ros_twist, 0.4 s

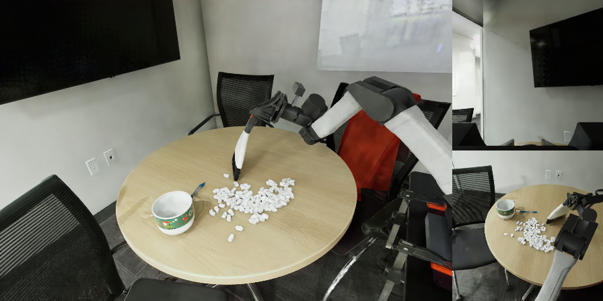R 605 -126 255, 82 38 42, 43 -90 -4, 34. Camera 214 567 548, 53 -69 -49, -82 -56 -10

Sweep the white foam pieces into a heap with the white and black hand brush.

twist: {linear: {x: 0.001, y: 0.001, z: 0.002}, angular: {x: 0.00, y: 0.00, z: 0.00}}
gripper: {position: 0.031}
